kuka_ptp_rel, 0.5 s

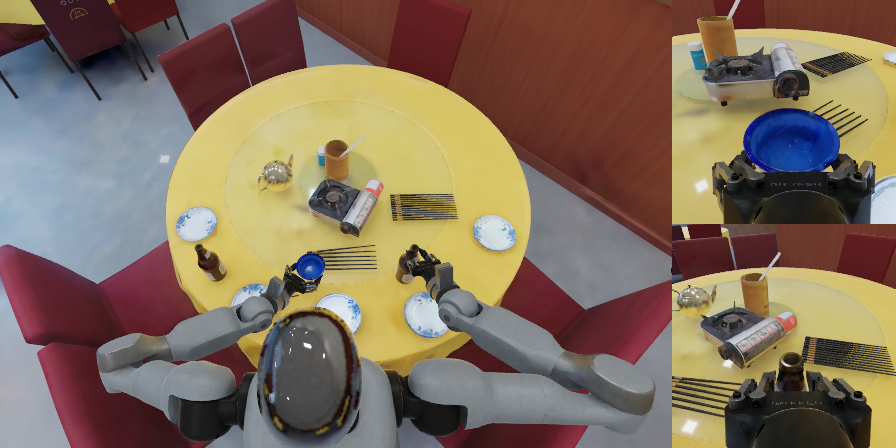R joints -25 -1 -45 131 83 -3 28, 467 -281 246, 84 19 -51, 22 -98 -1, 37. L joints 41 -33 41 -113 -58 10 -23, 475 54 104, 70 -51 -50, -59 -81 0, 88. Camera -95 -38 1352, 52 0 -86, -2 -100 -1

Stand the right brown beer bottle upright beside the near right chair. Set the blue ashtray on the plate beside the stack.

R: PTP_REL {A1 -4.61, A2 -14.04, A3 -1.82, A4 -8.61, A5 3.52, A6 10.81, A7 -16.77}
R: GRIP(0.0)
L: PTP_REL {A1 -1.90, A2 -12.79, A3 2.51, A4 2.16, A5 7.48, A6 8.73, A7 4.73}
L: GRIP(60.1)
